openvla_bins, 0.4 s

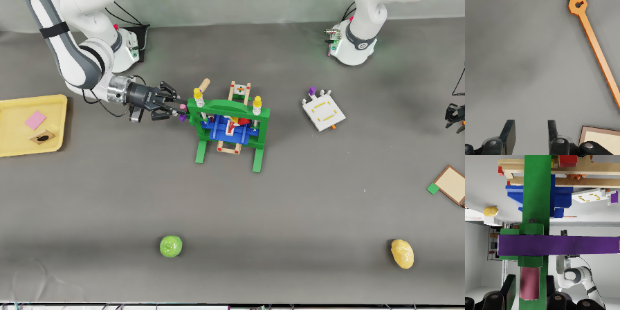R -162 -157 907, 96 23 13, 18 -93 32, 29. L 784 -97 982, 13 35 93, 81 51 -30, 31. Camera 1061, -4 -32 -95

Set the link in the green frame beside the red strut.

128 128 128 128 128 128 88 173 135 131 125 107 95 95
